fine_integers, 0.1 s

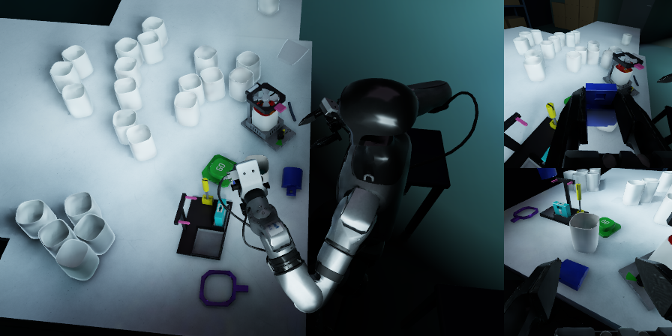R 175 -167 137, 70 60 -37, 65 -76 -1, 79. L 283 66 237, 58 -79 -21, -79 -61 9, 28. Camera 58 608 1090, 20 -53 -83, -94 -35 0
17540,-16725,13737,-21807,-7991,-14665,7904,28335,6562,23747,18726,-8385,14533,2805

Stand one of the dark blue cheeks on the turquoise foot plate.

17538,-16746,13735,-21820,-7989,-14668,7976,29446,0,21804,18330,-9714,12319,1620
